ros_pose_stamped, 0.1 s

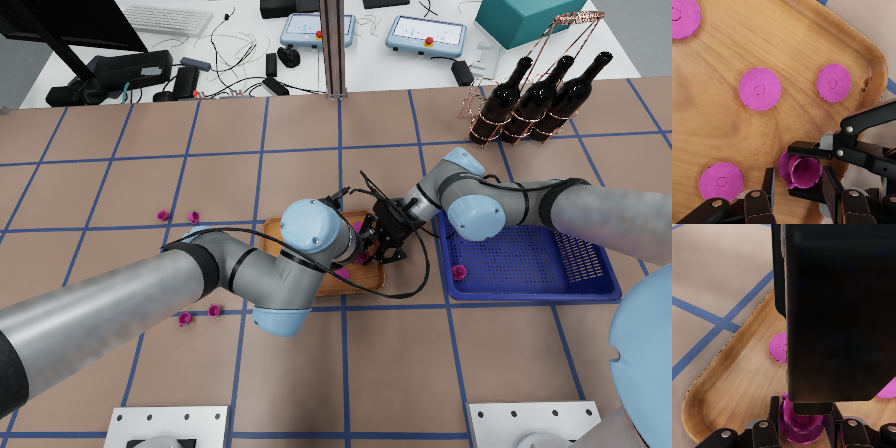R 437 -56 21, -37 63 -68, 87 50 -1, 35. L 432 -40 53, 15 -25 -96, 48 -83 30, 39. Camera 225 -13 697, 41 3 -91, -2 -100 -5
right_pose: {position: {x: 0.4368, y: -0.0559, z: 0.0213}, orientation: {x: -0.459, y: -0.793, z: -0.197, w: 0.349}}
right_gripper: {position: 0.0345}
left_pose: {position: {x: 0.4315, y: -0.0399, z: 0.0534}, orientation: {x: 0.955, y: 0.257, z: 0.041, w: 0.144}}
left_gripper: {position: 0.0387}

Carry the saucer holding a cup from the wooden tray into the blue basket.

right_pose: {position: {x: 0.4368, y: -0.0559, z: 0.0254}, orientation: {x: -0.459, y: -0.793, z: -0.198, w: 0.349}}
right_gripper: {position: 0.0256}
left_pose: {position: {x: 0.4292, y: -0.0359, z: 0.0568}, orientation: {x: 0.955, y: 0.256, z: 0.040, w: 0.144}}
left_gripper: {position: 0.0386}
